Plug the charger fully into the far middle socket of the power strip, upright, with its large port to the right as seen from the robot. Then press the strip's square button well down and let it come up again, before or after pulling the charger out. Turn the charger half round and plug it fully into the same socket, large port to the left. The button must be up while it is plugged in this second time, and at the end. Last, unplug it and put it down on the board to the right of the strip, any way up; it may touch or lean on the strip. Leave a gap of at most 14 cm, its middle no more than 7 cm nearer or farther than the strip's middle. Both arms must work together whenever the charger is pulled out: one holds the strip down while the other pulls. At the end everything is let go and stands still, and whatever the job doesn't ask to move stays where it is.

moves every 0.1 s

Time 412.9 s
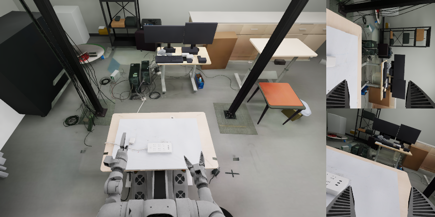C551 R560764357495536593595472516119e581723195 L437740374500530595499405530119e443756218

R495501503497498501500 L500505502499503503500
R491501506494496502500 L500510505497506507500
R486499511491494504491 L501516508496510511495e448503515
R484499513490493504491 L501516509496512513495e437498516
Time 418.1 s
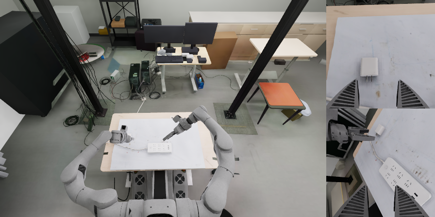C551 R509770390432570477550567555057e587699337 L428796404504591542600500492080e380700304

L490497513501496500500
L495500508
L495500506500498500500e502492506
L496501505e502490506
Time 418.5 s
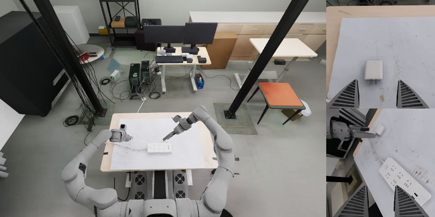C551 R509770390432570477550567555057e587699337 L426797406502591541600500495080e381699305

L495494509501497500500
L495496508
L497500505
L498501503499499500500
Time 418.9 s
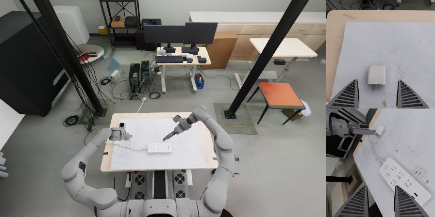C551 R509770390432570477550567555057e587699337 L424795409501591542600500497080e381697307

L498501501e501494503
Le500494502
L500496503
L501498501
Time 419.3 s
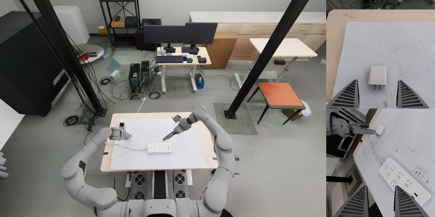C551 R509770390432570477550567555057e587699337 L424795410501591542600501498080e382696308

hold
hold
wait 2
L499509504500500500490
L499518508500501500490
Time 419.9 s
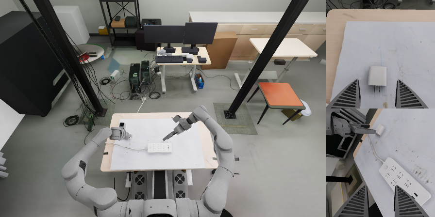C551 R509770390432570477550567555057e587699337 L424797411501591542600500498073e382697308

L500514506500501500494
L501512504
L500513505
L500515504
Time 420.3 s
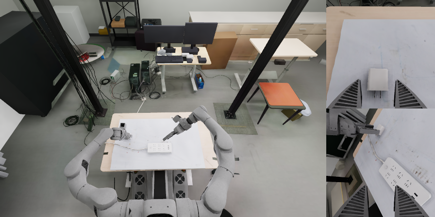C551 R509770390432570477550567555057e587699337 L424802413501591542600500497070e384699310

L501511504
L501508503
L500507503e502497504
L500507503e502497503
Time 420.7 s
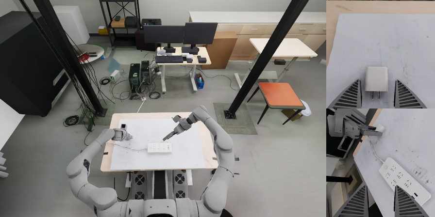C551 R509770390432570477550567555057e587699337 L424807413501591541600500497070e385700312

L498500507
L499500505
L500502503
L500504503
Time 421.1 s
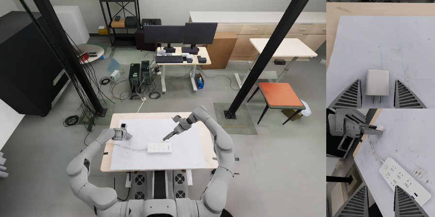C551 R509770390432570477550567555057e587699337 L424807415501591542600500497070e385700312

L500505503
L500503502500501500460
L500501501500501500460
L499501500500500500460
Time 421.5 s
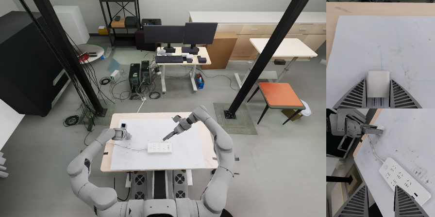C551 R509770390432570477550567555057e587699337 L424808415502591542600500496047e386700313

L499501500500500500460
L499501500500500500460
L499500500500500500460
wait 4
L500487499501502500490
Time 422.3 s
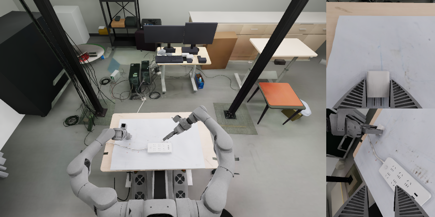C551 R509770390432570477550567555057e587699337 L424807415502591542600500496047e385699312

L501474499503504500490
L509464499506507498490
L515463496508509498490
L522473491510510498490
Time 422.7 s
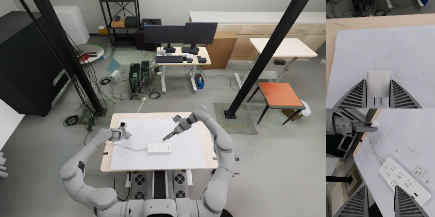C551 R509770390432570477550567555057e587699337 L428795414508587549599499486047e381695306

L530483488511511497490
L522493489507508498490
L523494489506508498490
L530492489509510498490
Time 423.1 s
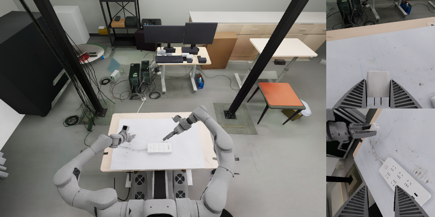C551 R509770390432570477550567555057e587699337 L438791410517580557596499473047e377694298

L527494489508509498490e494505484
L527495488508509498490e495506484
L533499483508511497490
L529499484506509497490
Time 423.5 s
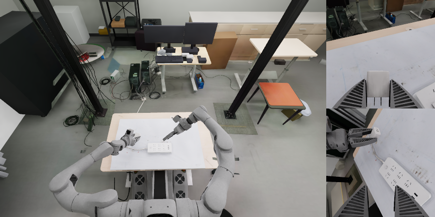C551 R509770390432570477550567555057e587699337 L449789406527572564592501460047e375696292

L527495488507509498490
L532493487509511498490
L528495487507509497490
L528495487507509497490
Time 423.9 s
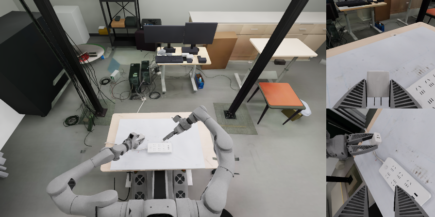C551 R509770390432570477550567555057e587699337 L459787403537564567586504449047e374696289

L533493486510511497490
L529495487507509497490e499510492
L528495486507509497490e500512493
L534500481508511497490
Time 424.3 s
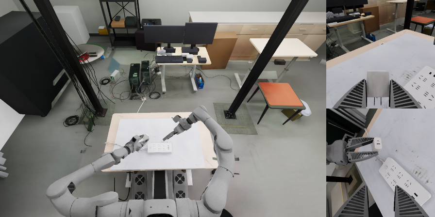C551 R509770390432570477550567555057e587699337 L470784399547555569578510439047e374699287

L530499483506509497490
L530495486507509497490
L535492485509511497490
L530493487507509497490
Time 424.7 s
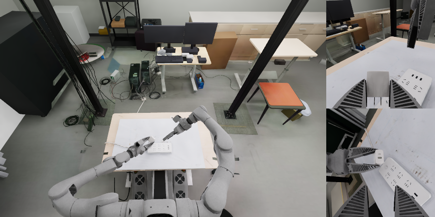C551 R509770390432570477550567555057e587699337 L481783394558546567569515430047e374703286

L527493489507508497490
L528493490508509497490
L528494489507509497490e503520497
L517495494504505498490e502515496
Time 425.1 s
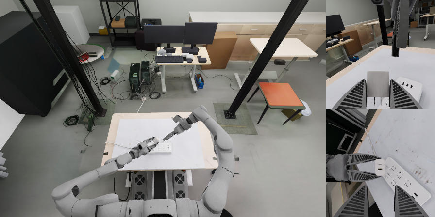C551 R509770390432570477550567555057e587699337 L491780391566538565562521424047e375708286

L514501491502504498490
L514498493503504498490
L514495495504504498490
L513496495503504498490
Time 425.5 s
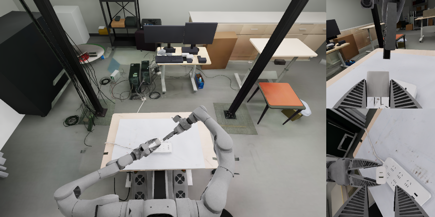C551 R509770390432570477550567555057e587699337 L495780388570534562558524422047e376712286

L511496496502503498490
L509496497502502499490
L507496497502502499490e502509496
L507497498e502510495
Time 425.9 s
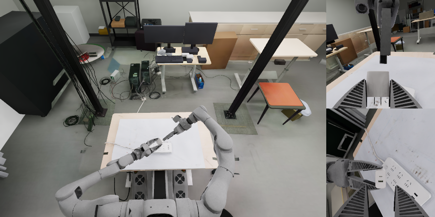C551 R509770390432570477550567555057e587699337 L498778388572532561556526421047e376714286

L507502495500502499490
L507500496501502499490
L505496499
L504497499
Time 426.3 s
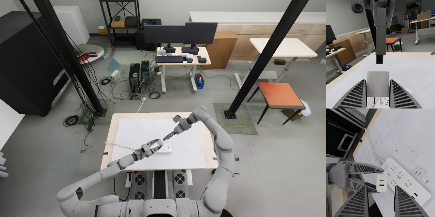C551 R509770390432570477550567555057e587699337 L500779387574531560554526420047e377716285

L502497500
L502497500
L502497500
L502497500
L501497500
L501498500
hold
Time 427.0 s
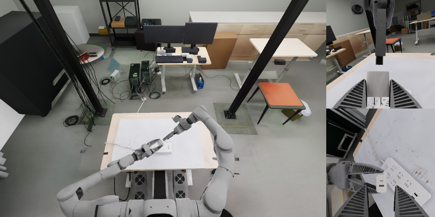C551 R509770390432570477550567555057e586699337 L500779387574531560554526420047e377716285

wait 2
R494506500499500501500
R488512499498499502500
R485516496498499502494
R487515495498499500495
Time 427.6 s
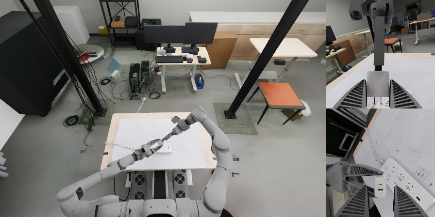C551 R505774389431568475548568555052e584702338 L500779387574531560554526420047e377716285

R488511496e495501502
R489508496e498499501
R494503501
R495502499500500501495
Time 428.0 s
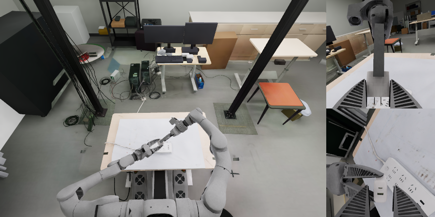C551 R502777388432568475548569554050e582702338 L500779387574531560554526420047e377716285

R495504498500500501495
R495505498
R494503498
R494503498e500496501
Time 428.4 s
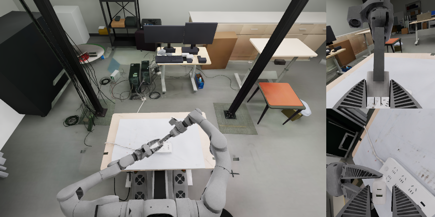C551 R501779387431568474548569554046e582703338 L500779387574531560554526420047e377716285

R493503497e500496501
R496500501
R496499501500500500460
R497499500500500500460
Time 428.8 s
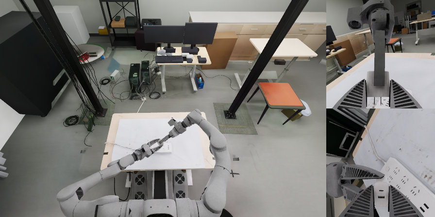C551 R500779387431568474548569554031e582702338 L500779387574531560555526420047e377716285

R499500501500500500470
R500500501500500500470
R500500501500500500470
hold
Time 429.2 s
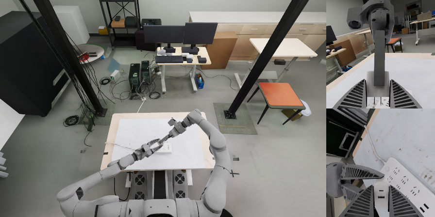C551 R500779387431568474548569554031e582702338 L500779387574531560555526420047e377716285

hold
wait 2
L501500499500501500523
L501500499500501500523
L501500499500500500522
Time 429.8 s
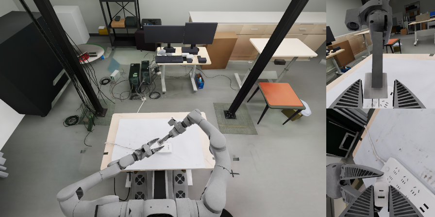C551 R500779387431568474548569554031e582702338 L501778386574530560554526420066e377716285

L498502502500499501505
L498502501
L499502501
hold
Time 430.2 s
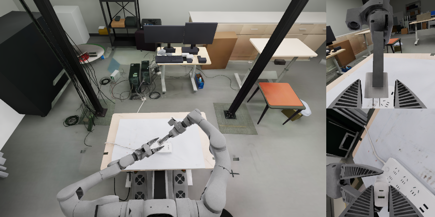C551 R500779387431568474548569554031e582702339 L500778387574531560554526420069e377715285

R502497500 L492498495
R504495501 L484495489
R505495502502498499490 L480495487502501503494
R506496503503497497490 L479498487504502506494
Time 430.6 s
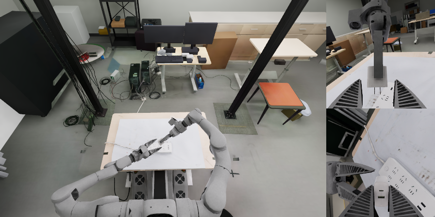C551 R501778388432569474548568556031e581700339 L495777383574532560552529420064e374709283

R502498502505493495490 L482502493507503510489
R498500500507490493490 L486506497508504513493
R494501500508488492490 L489509501508504515489e499496495
R495503501509487491490 L490509503509504516493e499500495
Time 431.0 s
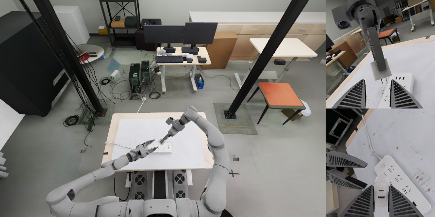C551 R502779389444578473546556568031e578696341 L489778383570538560541548422049e373704281

R494503500509486491490 L492518497507504515489
R493503500509486491490 L493515499508505515493
R493503500509486491490 L492510503509505515488
R494504501510486491490 L492510503509505515493
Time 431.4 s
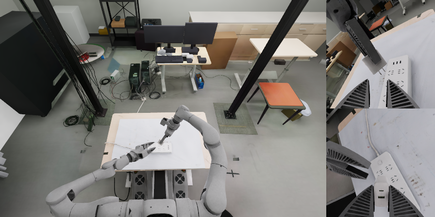C551 R500781389459588475538541583031e572691343 L486784383565546560523564426033e373704280

R495505501510487491490 L492510503509505515489
R495505501509487491490 L493509503509505515493e501509497
R495505501509487491490e485484503 L493508503510504515488e501511496
R494504501510486491490e485484503 L493515498508504515493
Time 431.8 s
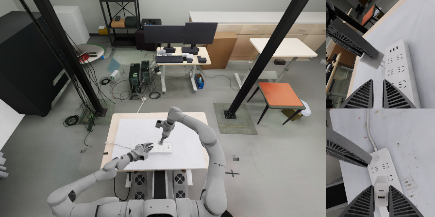C551 R499784389475595481527525593031e567687344 L482787385558552563502576435018e373706280

R493502501510486491490 L493513499508505515490
R495503501509486490490 L493509503509505515494
R496505501509487490490 L493508504509504515493e503514498
R495505501509487491490 L493508504509504514500e503516497
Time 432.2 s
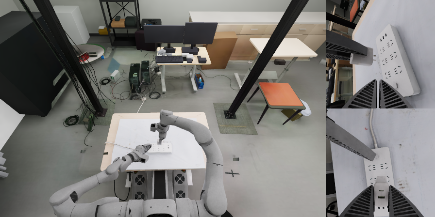C551 R497786390490599491511510599031e561683344 L479791386550556566480582446003e374710280

R496507501508489492490 L496514499506503511495
R497507501507491493490 L496516498504502508500
R499506500505494495490 L497511501503501505500
R500506500502497497490 L497509502501501503500
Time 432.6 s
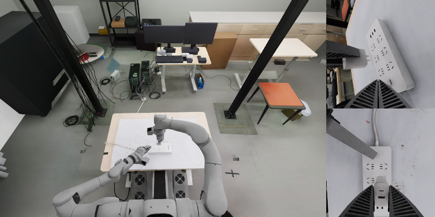C551 R496788390498600498500502600031e557681344 L478796386546557568470582451000e375714280

R501506500 L498508502
R500507500501499499490 L499507501e502511494
R500507499 L500506500e502512493
R500507499 L501511495499500500500
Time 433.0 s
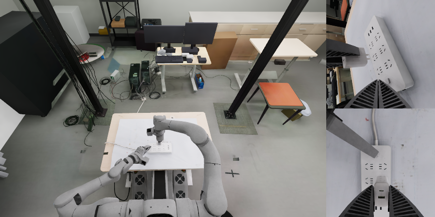C551 R496790391499600500499500600031e556682344 L477797386546557568469582452000e376717279

R501506499 L500509497
R501506500 L499507499
R501506500501499499490 L500506499501500501500
R501504500 L500504499
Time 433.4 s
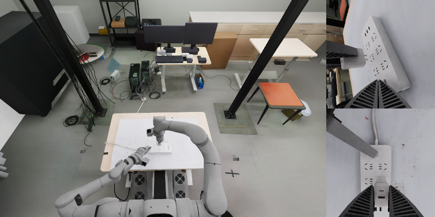C551 R496791391500600500499500600031e556683344 L477799386546557568468582453000e376719278

R500503499 L500502500
R501502500
R501502500 L499502501
L498502500
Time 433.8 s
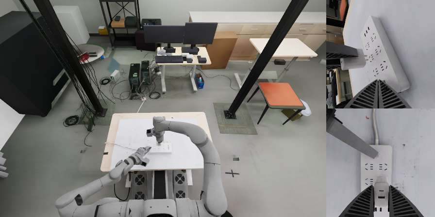C551 R496792390500600500498500600031e556683344 L477800386546557568468582453000e376719278

hold
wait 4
R500502499
R500504499
R500505498
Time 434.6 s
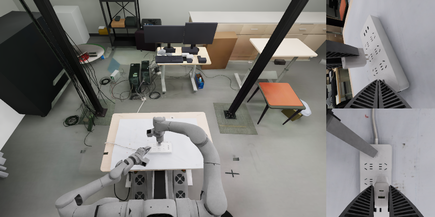C551 R496793391500600501498499600030e556684344 L477800386545557568468582452000e376719278

R500505498
R500504498
R500503498
hold
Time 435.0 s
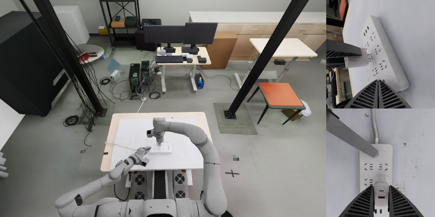C551 R496794390500600501498499600030e556685344 L477800386545557568468582452000e376719278

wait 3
R499500499
R499501498
R499501498
R499502498
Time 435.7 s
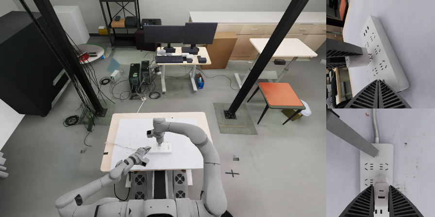C551 R497795390501600501498499600030e556685344 L477800386545557568468582452000e376719278

R498502499
R498503499
R498503499
R499503499
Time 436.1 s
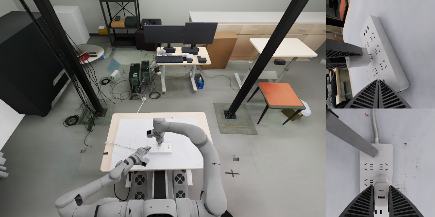C551 R496795390500600501498499600030e556685345 L477800386545557568468582452000e376719278

R499503498
hold
hold
hold
R499503499
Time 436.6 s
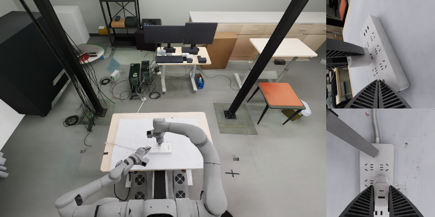C551 R496796390500600501498499600030e556686345 L477800386545557568468582452000e376719278

R499505500
R499504500
R499504500
R500505501
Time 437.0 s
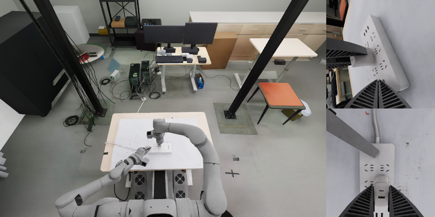C551 R496798390500600500498500600030e556687345 L477800386545557568468582452000e376719278

R500504501
R500503501
R499502501
R499502501
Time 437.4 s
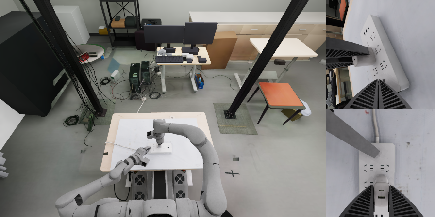C551 R496799390500600500498500600030e556687345 L477800386545557568468582452000e376719278

R500502501
R500502501
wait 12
R500501501 L500503499
R500500500 L500505499
L500505499
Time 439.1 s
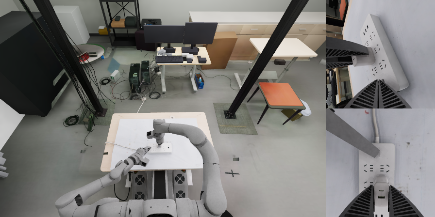C551 R496799390500600500498500600030e556687344 L477801386545557569468582453000e376720278

L501505498
L501506498
L501507498
L502506498e502508495
